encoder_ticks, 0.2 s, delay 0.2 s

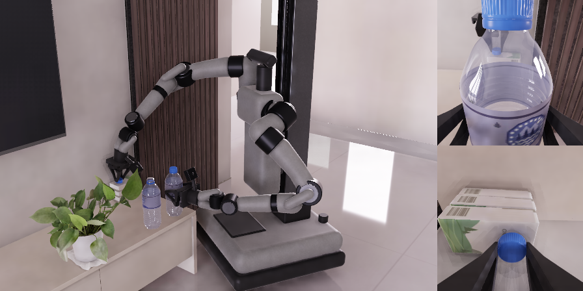R joints -82 29 -101 -64 0 1 -53, 556 -230 96, 10 -18 -98, 87 50 0, 28. L joints 26 47 -24 -133 13 -8 -24, 389 -26 103, 50 -87 -1, -87 -50 0, 65. Torso joints 120. Base. Camera 886 1635 913, -36 -87 -34, -93 38 0
1115,2379,902,1317,2049,2056,1440,28,2343,2578,1779,539,2193,1959,1770,65,120,0,0,2048

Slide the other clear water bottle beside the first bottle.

1115,2379,902,1316,2051,2061,1440,62,2343,2578,1779,539,2194,1959,1770,53,120,0,0,2048
